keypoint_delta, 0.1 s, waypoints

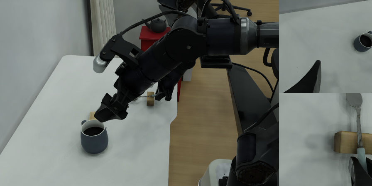R 76 725 923, -41 90 15, -4 -18 98, 9. L -61 379 473, -62 75 21, 30 -2 95, 99. Camera 755, 0 61 79, 100 0 0

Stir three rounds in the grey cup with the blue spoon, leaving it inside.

R500499500501499509502503491 L500500500501501505498500496
